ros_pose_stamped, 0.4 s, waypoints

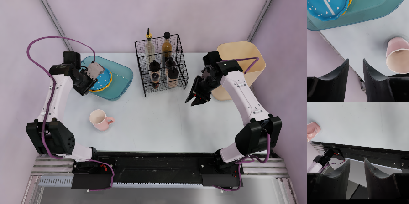R 240 -155 219, 14 44 -89, -31 -83 -46, 26. L 320 346 205, 44 -1 -90, -61 -74 -29, 25. Camera -198 -23 943, 52 4 -86, 1 -100 -4
right_pose: {position: {x: 0.2398, y: -0.1552, z: 0.2195}, orientation: {x: -0.957, y: 0.170, z: -0.031, w: 0.234}}
right_gripper: {position: 0.0263}
left_pose: {position: {x: 0.3201, y: 0.3456, z: 0.2046}, orientation: {x: -0.908, y: 0.355, z: -0.211, w: 0.075}}
left_gripper: {position: 0.0251}

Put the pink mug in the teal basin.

right_pose: {position: {x: 0.2397, y: -0.1550, z: 0.2196}, orientation: {x: -0.957, y: 0.170, z: -0.031, w: 0.234}}
right_gripper: {position: 0.0261}
left_pose: {position: {x: 0.2634, y: 0.3331, z: 0.1771}, orientation: {x: -0.932, y: 0.280, z: -0.228, w: -0.037}}
left_gripper: {position: 0.0260}
